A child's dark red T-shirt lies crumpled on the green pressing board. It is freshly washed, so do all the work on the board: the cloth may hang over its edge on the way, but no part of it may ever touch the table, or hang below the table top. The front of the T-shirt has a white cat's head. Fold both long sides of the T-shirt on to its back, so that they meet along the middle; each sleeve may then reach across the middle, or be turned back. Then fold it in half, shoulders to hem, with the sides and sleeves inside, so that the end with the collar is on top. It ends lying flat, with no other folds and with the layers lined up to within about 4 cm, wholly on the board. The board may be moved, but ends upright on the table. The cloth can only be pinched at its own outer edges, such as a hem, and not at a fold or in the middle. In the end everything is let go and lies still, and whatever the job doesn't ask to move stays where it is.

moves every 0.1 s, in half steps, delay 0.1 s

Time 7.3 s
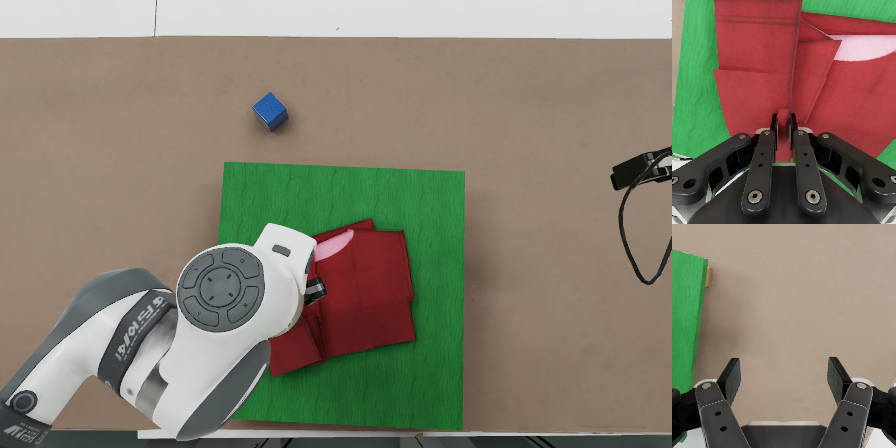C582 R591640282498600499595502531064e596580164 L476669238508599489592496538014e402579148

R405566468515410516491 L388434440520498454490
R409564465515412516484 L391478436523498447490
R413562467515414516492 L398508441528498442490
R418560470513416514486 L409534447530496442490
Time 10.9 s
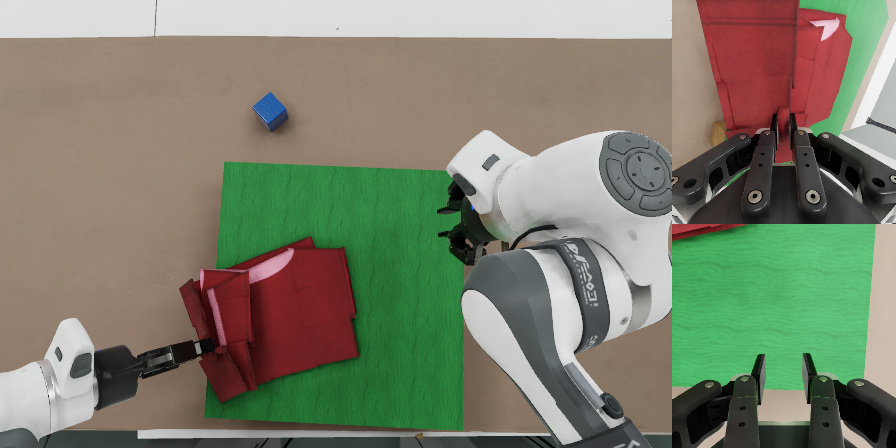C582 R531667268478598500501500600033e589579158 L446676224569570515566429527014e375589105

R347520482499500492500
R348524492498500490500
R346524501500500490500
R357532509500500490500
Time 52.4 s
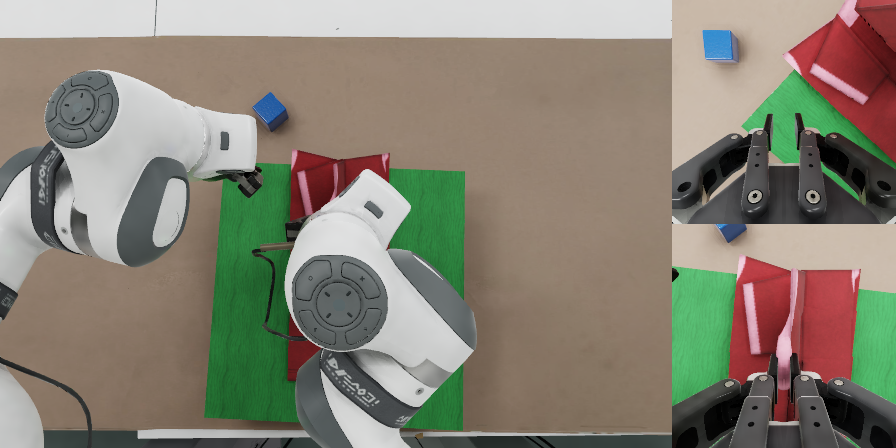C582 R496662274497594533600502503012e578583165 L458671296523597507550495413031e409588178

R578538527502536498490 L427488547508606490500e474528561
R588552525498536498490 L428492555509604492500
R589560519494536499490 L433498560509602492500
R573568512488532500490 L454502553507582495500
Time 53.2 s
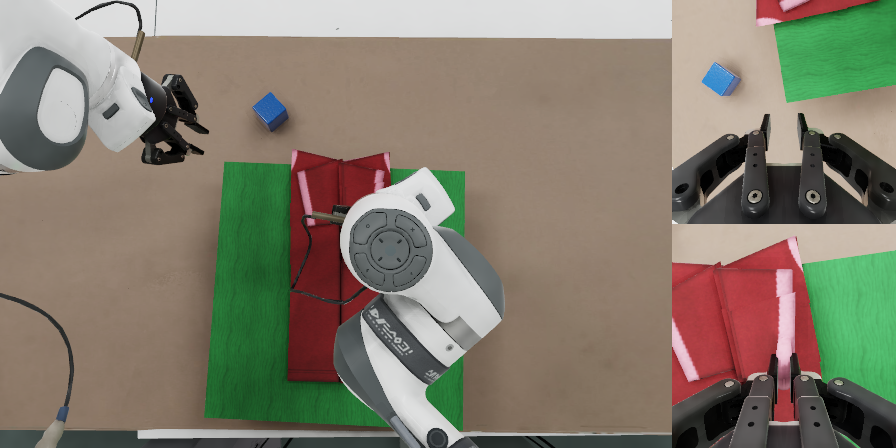C582 R512678275502598522598502479012e579584168 L442670306530595492476499403032e405595192

R509552515482512499490 L505498505
R503532518487508498490
R503516518491506497490
R503508516493504497515
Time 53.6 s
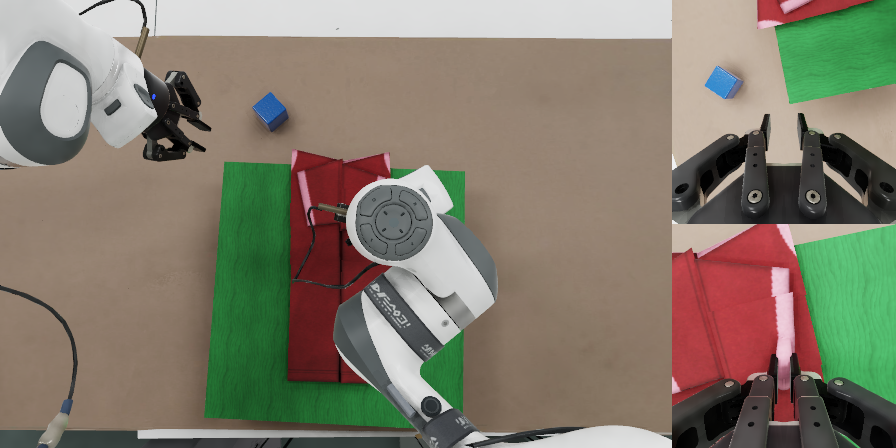C582 R512684275502599516597502476012e578585171 L443670306530595492476500403032e405596193

R505506515493504497515
R505506515495504497515
R505508515495504497507
R503488516496502499500
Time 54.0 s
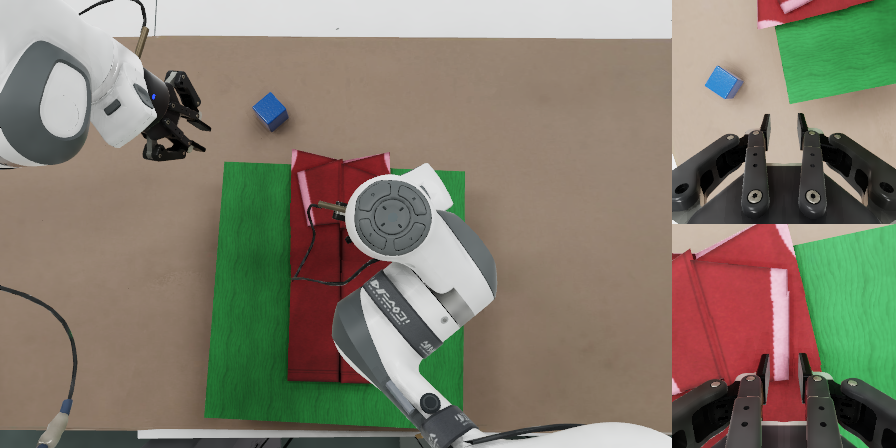C582 R513683275503599515597501475026e578586172 L443670306530595492476500403032e405596193

R500468514
R507444517500482500500
R513426518502464502500
R529438527505436505500
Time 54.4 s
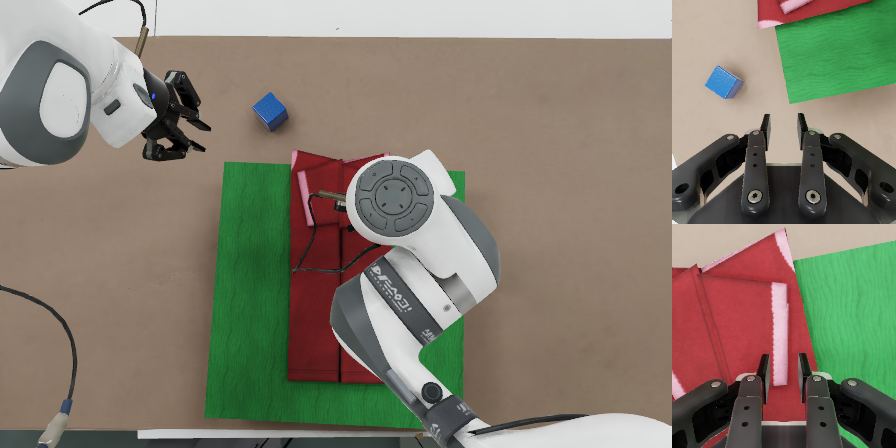C582 R513678279502599514598500482026e578586174 L443670306530595492476500403032e405596193

R544452533507416507500
R557468537509402507500
R560478540512396508500
R558484539512394508504
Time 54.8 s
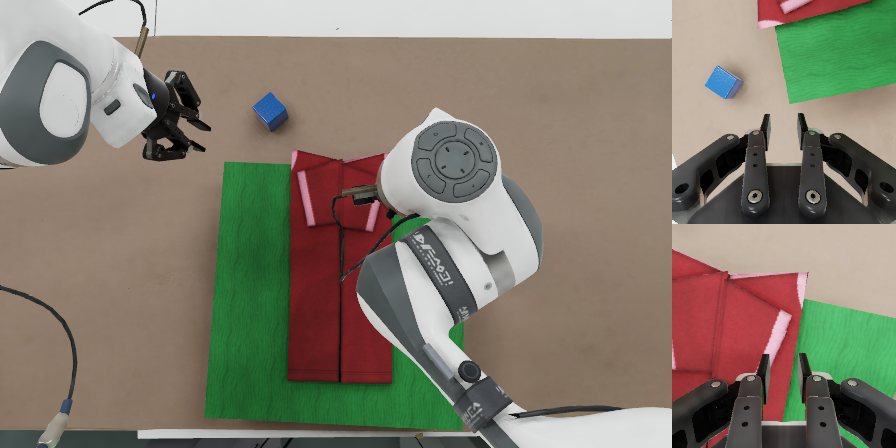C582 R521672288490599514593505536026e582586174 L443670306530595492476500403032e405596193

R555486535514392510500
R553486535514392510505
R550486540514392510500
R549486546514392508500 L512500500
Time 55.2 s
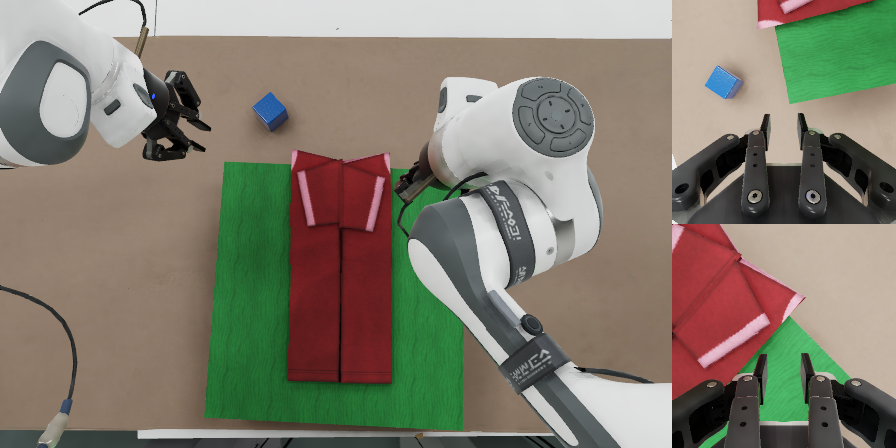C582 R529671293478597510563506577031e585586177 L443670306530595492476500403032e405596193

R545490549512390508500 L526500499
R540494552510394508500 L553500499
R538496554508398509500 L575500499
R526498546505418507500 L575500501
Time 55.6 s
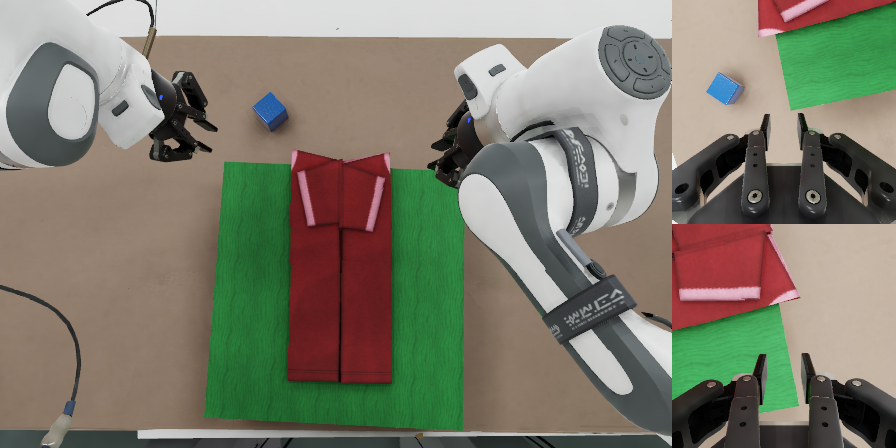C582 R538669299471596501511502599031e588589183 L448669305531595492475500403032e406596193

R517498538505438505500 L566502505
R504500524503464504500 L538504508
R496498511500482502500 L518504509
R494498503500492500500 L503504508
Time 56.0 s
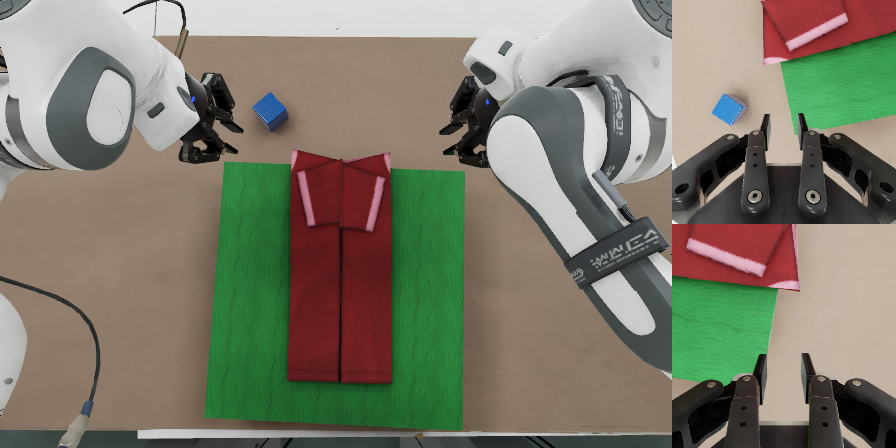C582 R540669304469595496486500599031e590593189 L456669305531595492475500403032e408597194

R496496499 L501502506
L501500506
L501500506
L501502504
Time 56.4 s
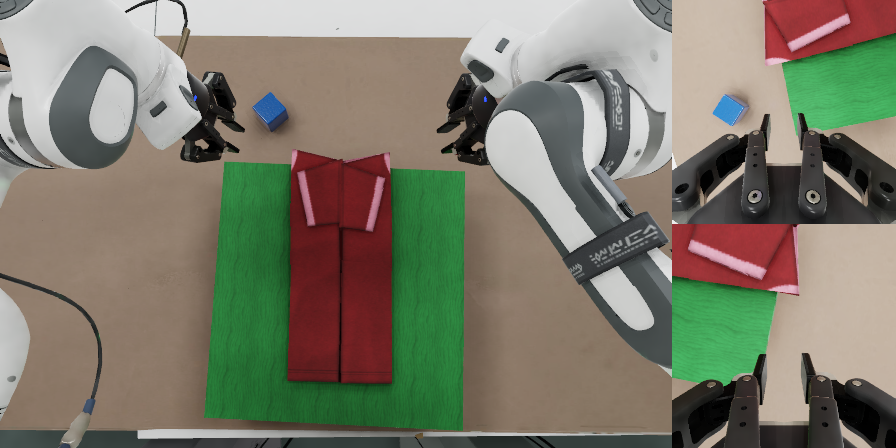C582 R539669304469595495485500599031e590594190 L456669306531595492475500403032e408598194

hold
R504502499
R504502499
L496500501
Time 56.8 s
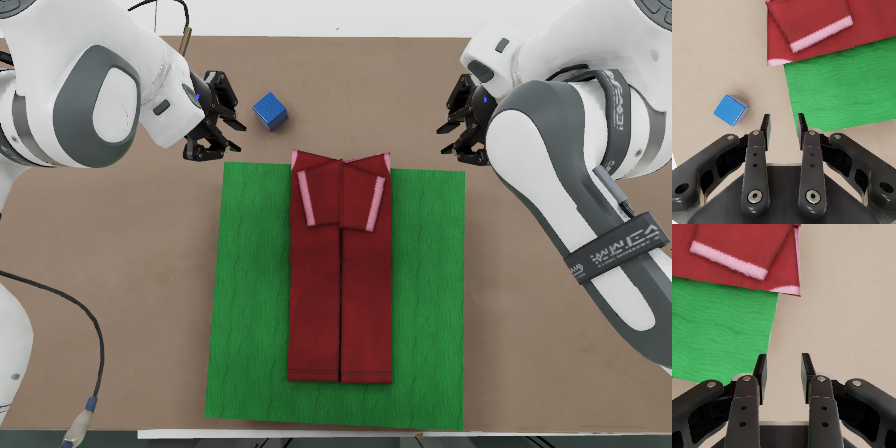C582 R539668304469595495485500599031e590594190 L457670306531595492476500403032e409598195

L494500501
L496500499
hold
hold
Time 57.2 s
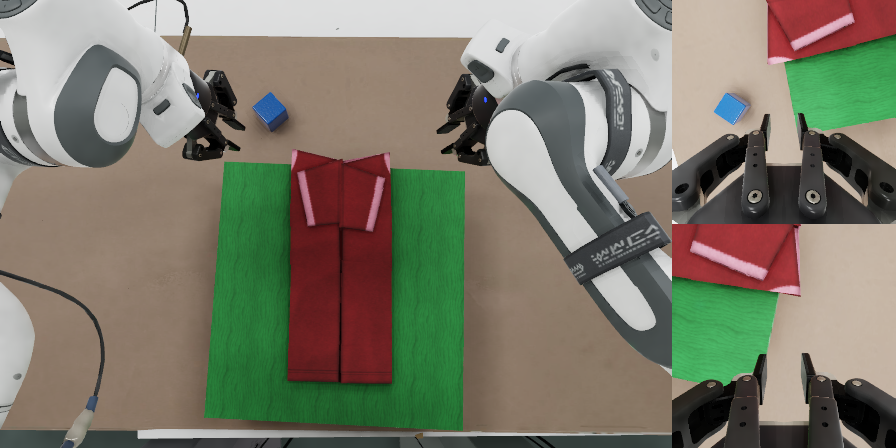C582 R539668304469595495485500599031e590594190 L456670306530595493476500403032e409598195

hold
hold
hold
hold
hold
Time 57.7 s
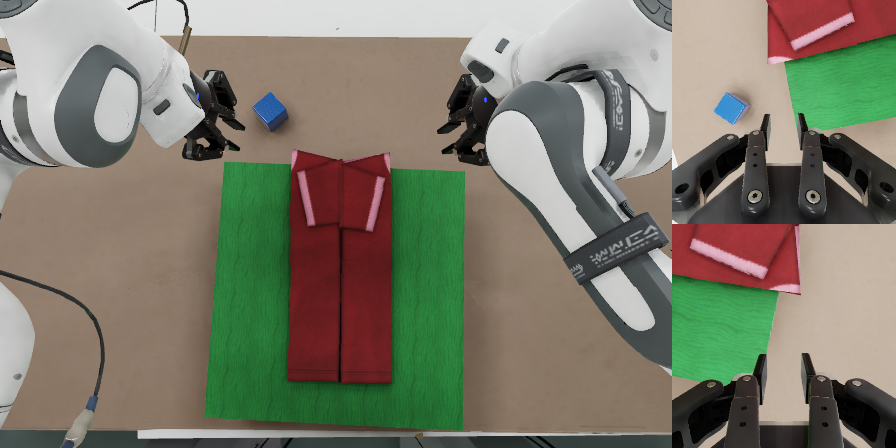C582 R540669304469595495484500599031e590594190 L456670306530595493476500403032e409598195

hold
R482508499 L518506497
R465514498 L536512496
R433526498 L570524494500502500500
R407536500 L597534495
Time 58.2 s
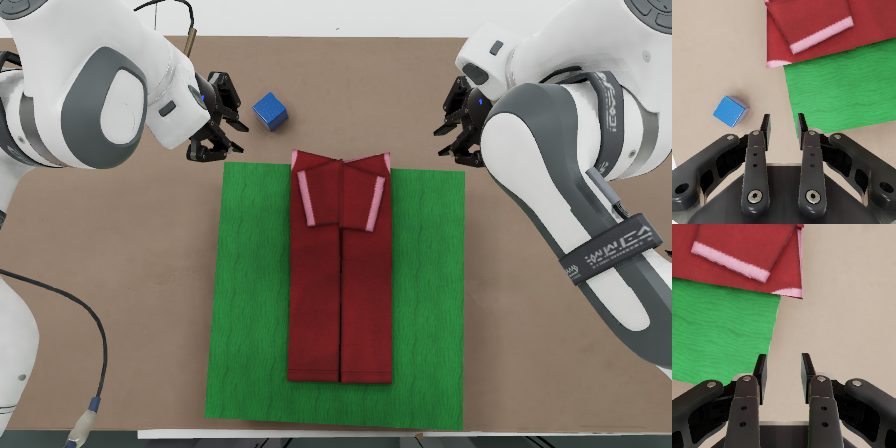C582 R537670302469595494483501598031e588595191 L460671305529595492475499403032e411599195

R385542504502508500500 L616540500
R377544507502508500500 L622544503502502500500
R394542510502508500500 L607544508
R413540515504508499500 L587542511
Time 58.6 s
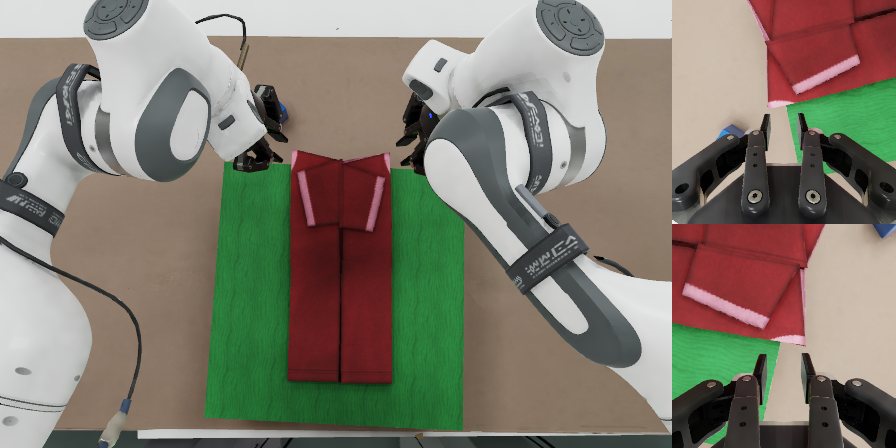C582 R520677300470595493483502598031e585597193 L477677302528595491474499403032e416602196

R447538520504508499500 L553540515
R471538519504508501500 L525538516
R485536519502508502500 L509536515
R493534516502508502500 L504532511
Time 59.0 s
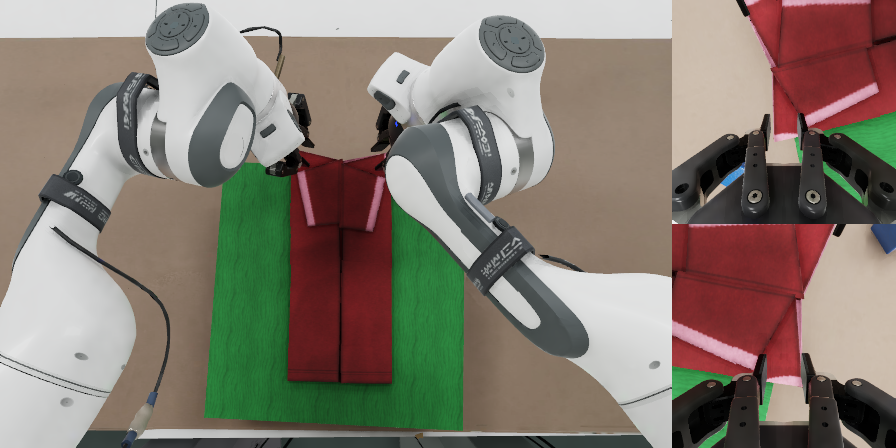C582 R514683301470595493483502599031e582600196 L484684303528596491474499403032e420606199

R494528513502506500500 L504526510
R494522511504506499500 L503522506
R493512509504506499500 L503514504
R493506507504506499500 L502506502
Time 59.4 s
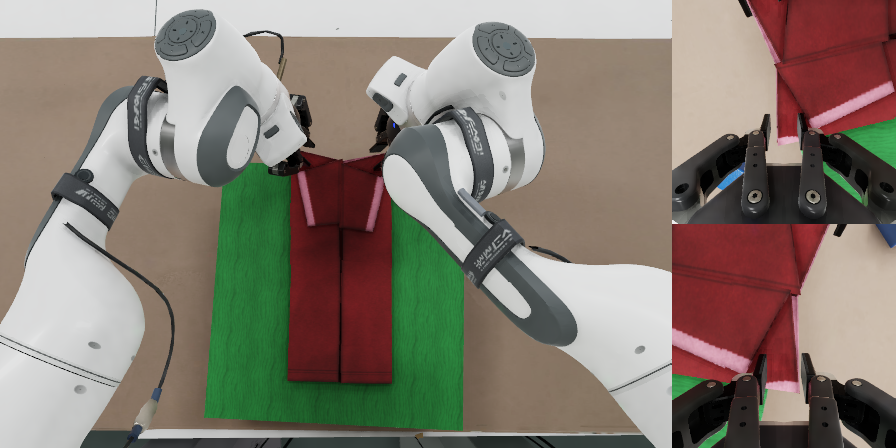C582 R514687302470595493484502599031e581602197 L484688304527596491475499403032e420607200

R495502505504506499500
R495502505504506499500
R495502505504506499500
R495502505504506499500
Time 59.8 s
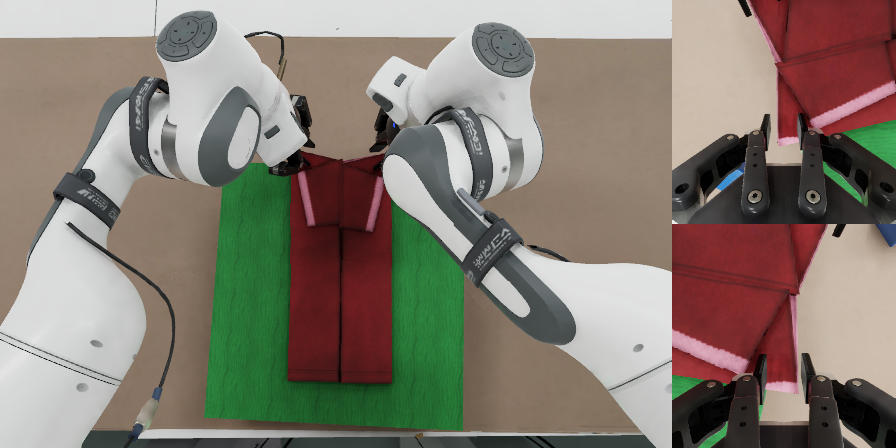C582 R514687302470595494484502599031e581602198 L484688304527596492475499403032e420608200

R496502503502504500469 L502500500501502496468
R498500500502504500469 L500500498499502496468
R502500500502502500469 L497498496499502496469
R504498499500502500484 L497496496500502498486
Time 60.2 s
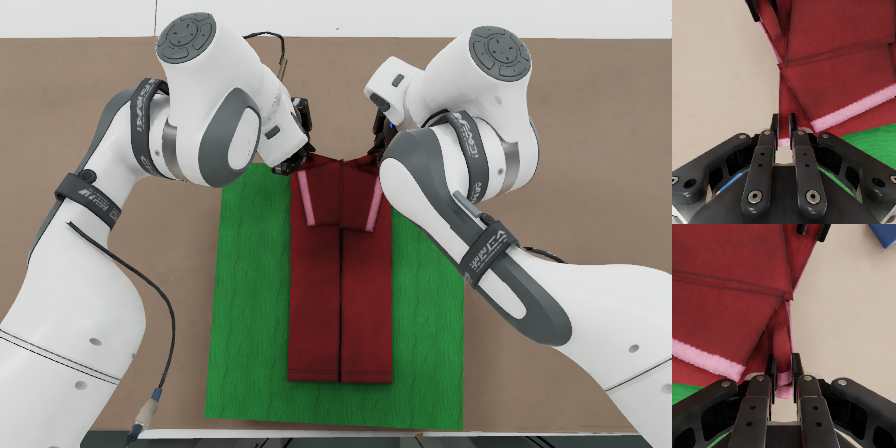C582 R513688303469595495486500599012e581602198 L484688305529595492475499403012e420608200

R504498497500500498488 L499496496500502498488
R504496497500500500488 L501496496500502498488
R504496497500500500488 L501496496500502500488
R504496497 L501496496
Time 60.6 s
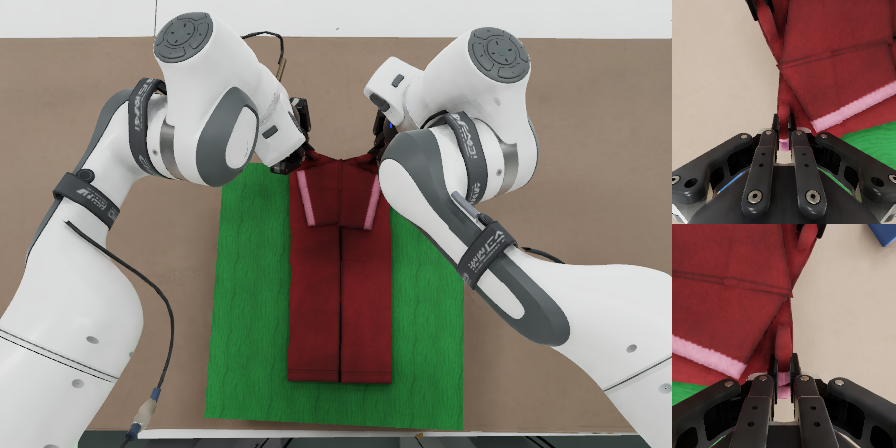C582 R513688303469595496486500599012e581602197 L484688305529595492474500404012e419607200

R504496497 L499496496
R501496496 L499498496
R501496496
R499496496
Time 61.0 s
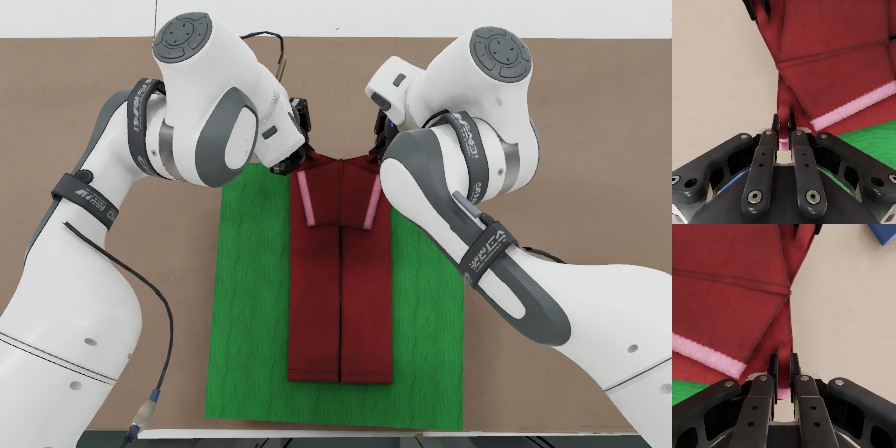C582 R513688303470595496487500599012e581602197 L484688304529595492474500404012e419607200

R499498496
R499498496
hold
hold
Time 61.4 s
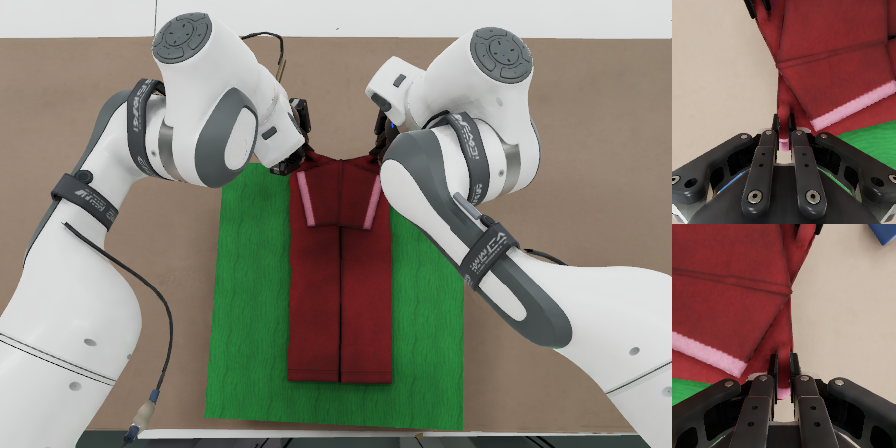C582 R513687302470595496487500599012e581601197 L484688304529595492474500404012e419607200

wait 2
R499484494499502496490 L501482494501498504490
R498466488499504492490 L500466490501496508490
R497426474501508484490 L499426474503490516490
R499390462502510475490 L493392461504484526490
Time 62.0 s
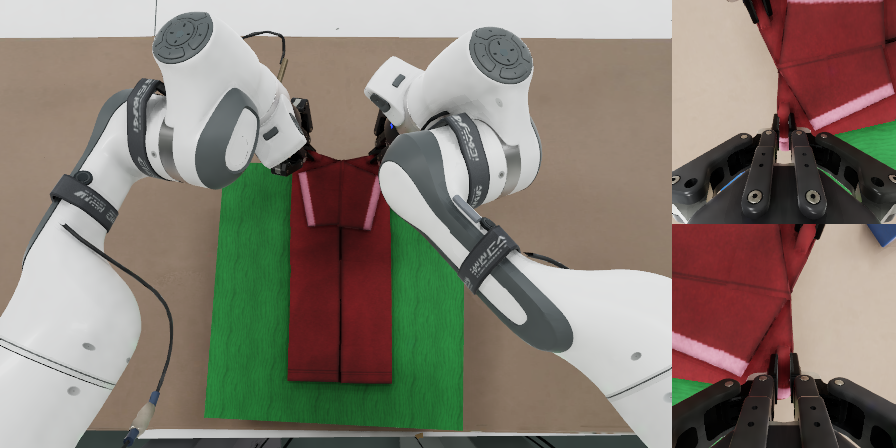C582 R513684301472596496488500599012e581599194 L485684303528596492473500404012e419605197

R498364440510512474490 L493366436513482526490
R497350423518512475490 L494354420519482525490
R499358401527510481490 L491360392529482517490
R507370379534508486490 L484370371534482510490
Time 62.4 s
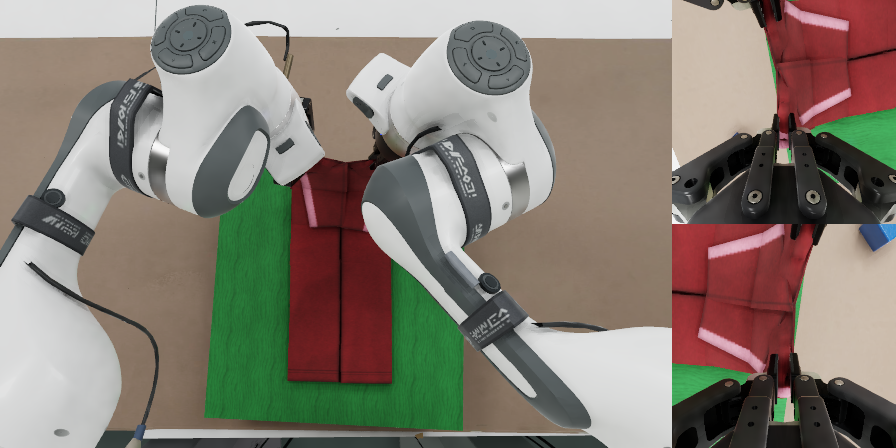C582 R511662292482598504493494600012e581591181 L486663294517598502479506402012e417595184

R514390359545506488490 L480390353543484505490
R518404349551504491490 L474404342549488502490
R518432334557502492490 L474432328555490499490
R516452325560500494490 L477452319556492496490
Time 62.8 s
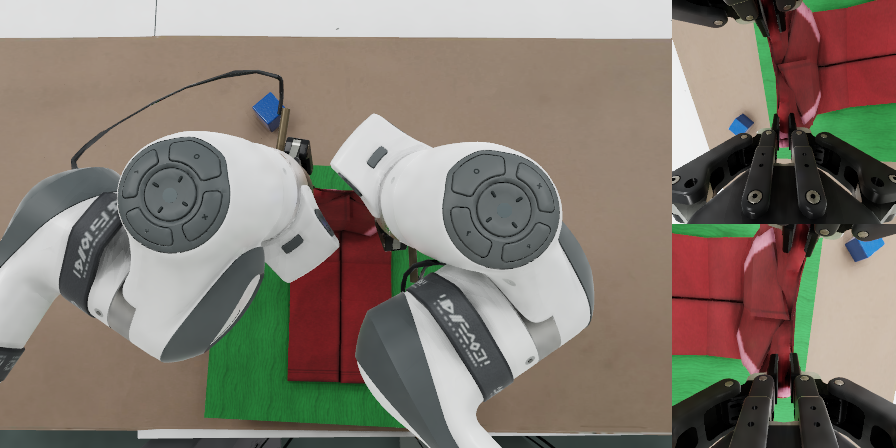C582 R510645272486595526494473596012e586580155 L485646274514595526483529406012e405582160

R518488322558500494490 L480488315554492495490
R518514322554500495490 L480514317552494493490
R518546336546500496490 L481544333543494492490
R517564353540502497490 L480562349535492494490
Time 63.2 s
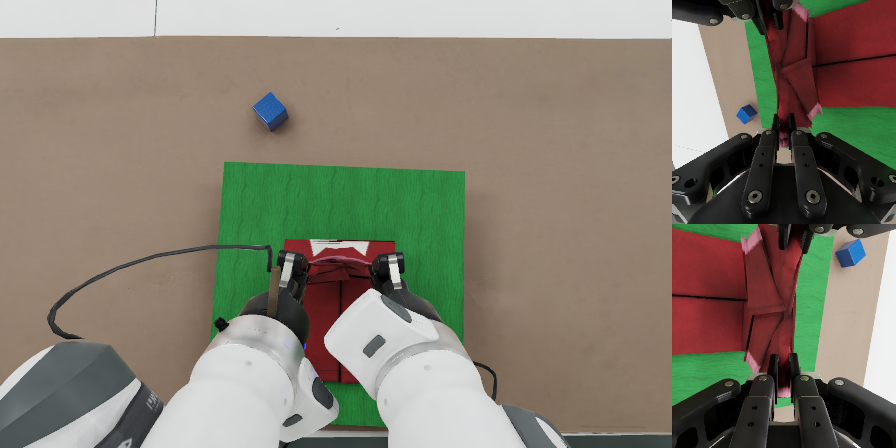C582 R510645245488586549493450586012e595580125 L485646246515586550485552416012e388579136

R513576376530504499490 L480574376527490493490
R510580393524504500490 L484578395521488494490e477526405
R505576410516504501490 L487576417515486493490
R501572423513504502490 L490572431511486494490
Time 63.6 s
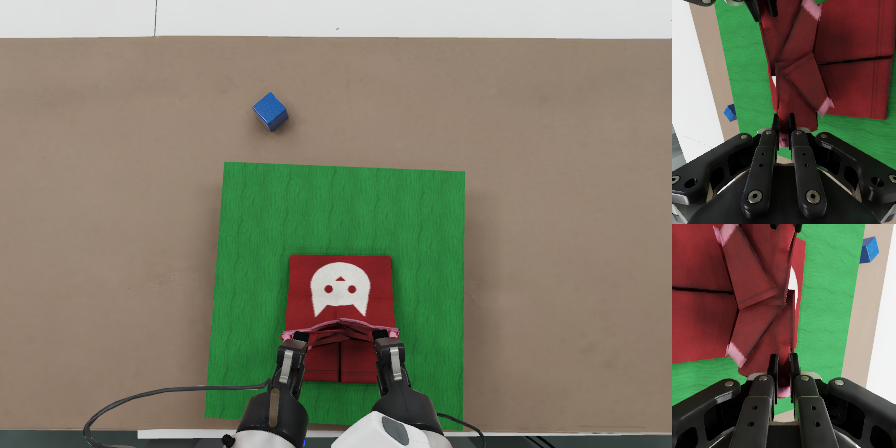C582 R512661226489581558495441581012e600585107 L483661225514581557488559420012e381581122

R498558440511504502490 L491560449511486494490
R493548450511504502490 L495550460509488492490
R492530465511504502490 L500528476509490492490
R490514475511502502490 L502514487509492492490
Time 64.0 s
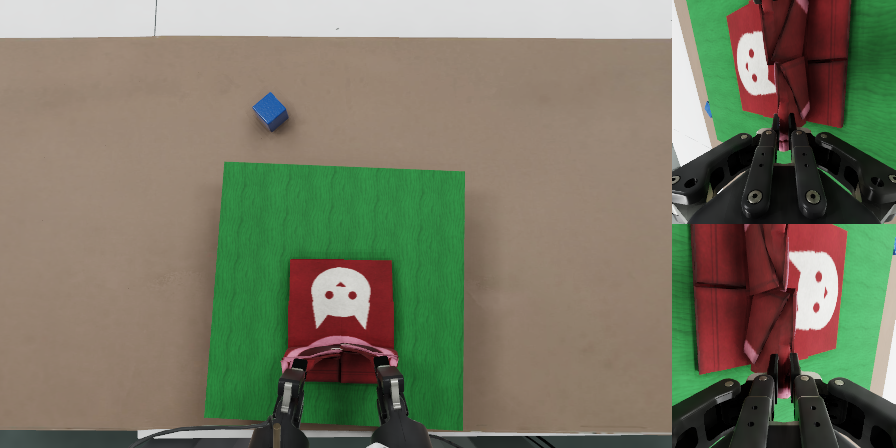C582 R513672217491580559498440580012e601588102 L482672216512580559492560421012e381583116

R489500486509500503490 L501502496507494495490
R491498493506500501490 L502498502505496495490
R489496496 L503498504505496495490
R487496496 L505496505503496495490
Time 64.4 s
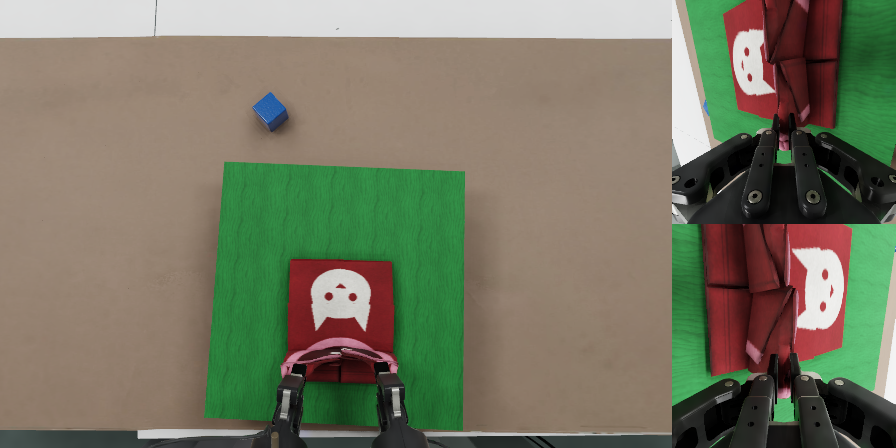C582 R513673215490579561500439579012e602589100 L482673215512579560493561421012e381584115

R487496496 L505496505503496495490
R487496496 L505494505503494495490
R489496498 L505494505504496497490
R492494499 L505494505
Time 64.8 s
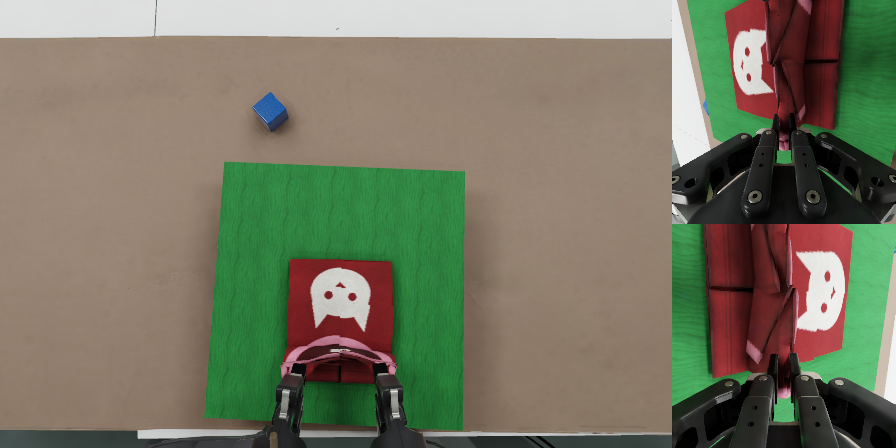C582 R512673215490578561500438579012e601589100 L482673215512578561495562422012e381584115

R494494501 L505494503
R496494503 L505494503
R499494504 L504494501
R499494504 L504496501
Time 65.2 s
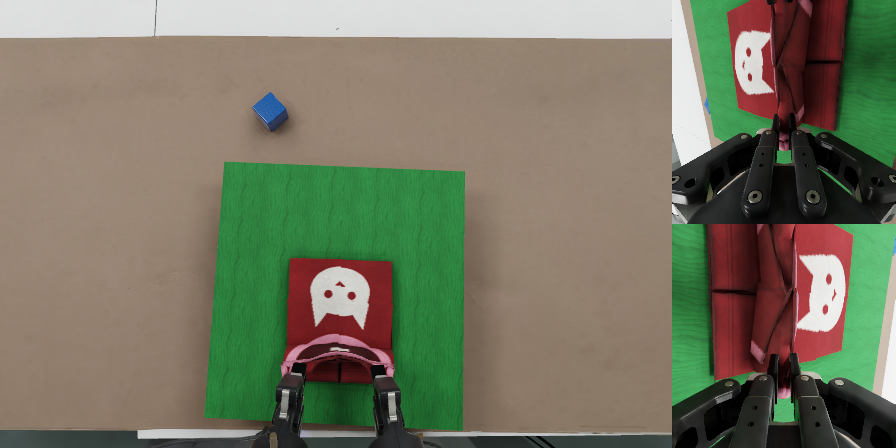C582 R512673214490578562499438578012e601589099 L482673215512578562496562422012e382584114

R499494504 L504496501
R499494504 L504496501
R499496504 L504496501
R498496502 L502496502
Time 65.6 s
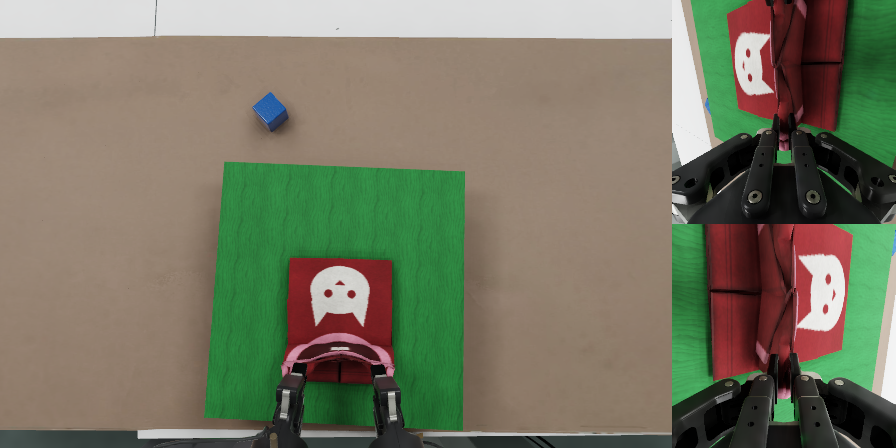C582 R512672215490578562499438578012e601589099 L482673215512578562496563422012e382584114

R498498502
R498498500
hold
hold
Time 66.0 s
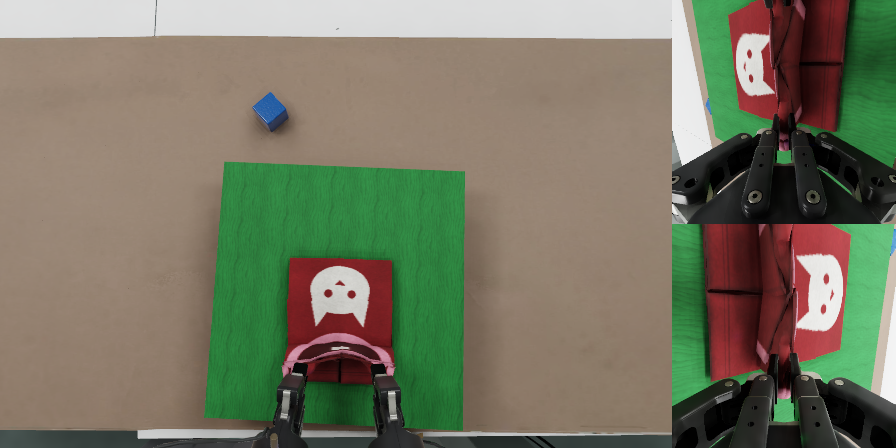C582 R511672215490578562500438578012e601589099 L482673216513578562496563422012e382584114

hold
hold
hold
R500500500500498500514 L500500500500500500514
R500500500500498500509 L500500500500500500509
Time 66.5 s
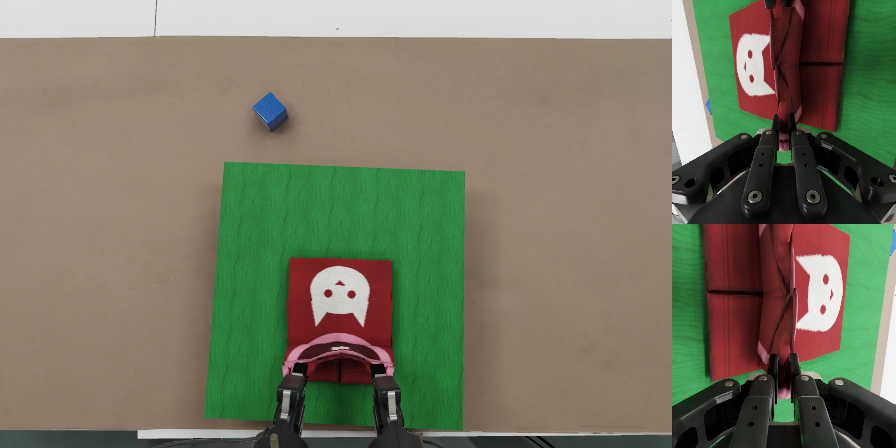C582 R511672215490578562500437578012e601589099 L482673216513578562496563422012e382584114

R500500500500498500509 L500500500500500500509
hold
R498502490496500499500 L499502492496500501500
R499502482492500499500 L499504484490500500500
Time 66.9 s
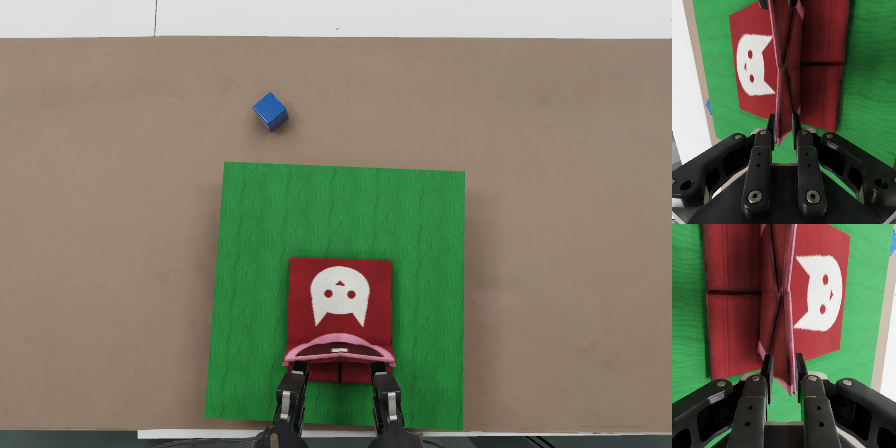C582 R511672215490578562499437578021e602589100 L482673216513578562496563422020e381584115

R498494464478500500500 L500494465478500500500
R499486447465500500500 L501486447465500500500
R506456444452498502500 L491454447455504500500
R513434447446496503500 L478428453449506499500
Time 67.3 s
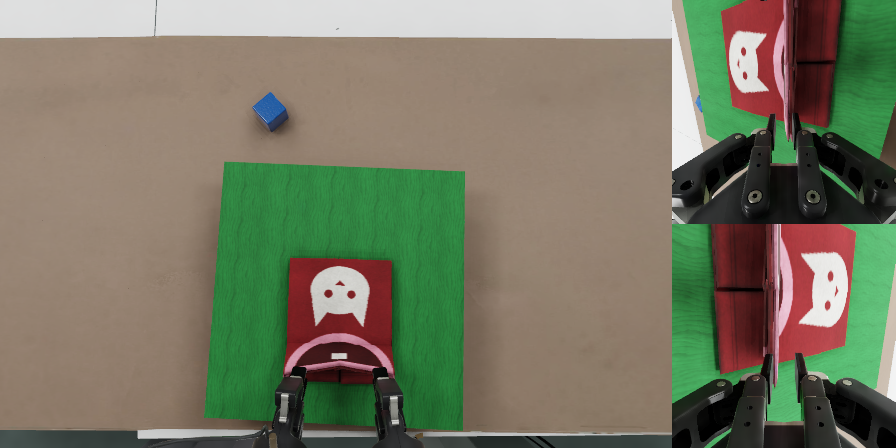C582 R513669211492583555500445583021e606588102 L482671212510584553498553416021e377584117

R549428465442498506507 L439418476447506497507
R579430478443498510507 L403420493446508495507
R613444486443500512510 L371434506448510491510
R630454489446500514500 L353446509447510487500
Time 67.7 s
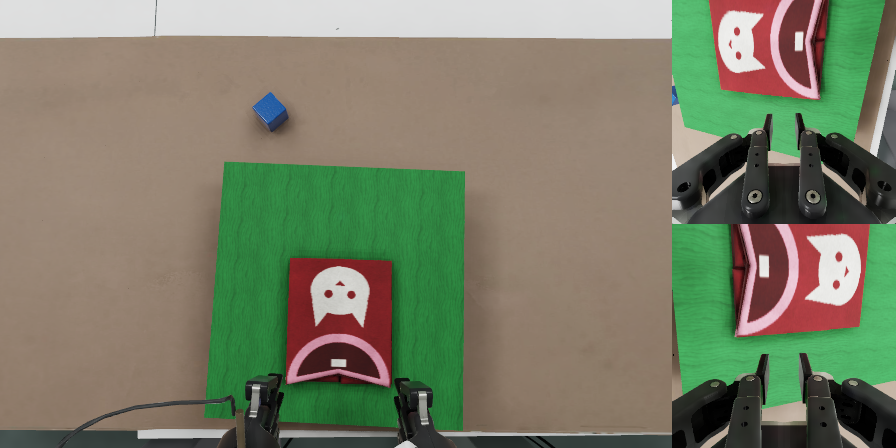C582 R524658211491594533503468595028e615588106 L468659214509595531498531405027e368585120

R631462485448498515505 L353456509449510485505
R625464484448498517500 L361458506451510484500
R594472481458496515500 L399466501461510487500
R566476482466496514500 L431472498469510487500
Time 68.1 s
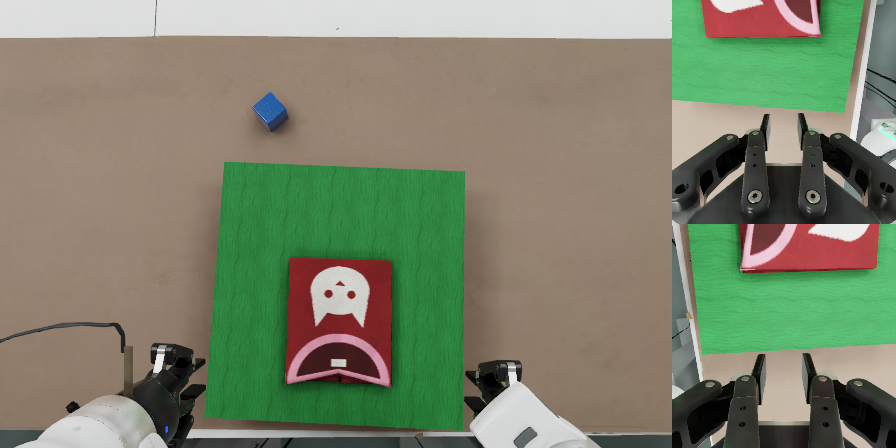C582 R547652213488599511507490599032e621590106 L443652219512599508499508400033e359589120

R527488481475496510500 L472484491480510489500
R502496477483494509500 L500492486486510490500
R488500478487494508500 L513498483490510492500
R484502478489494508500 L518500485492508491500
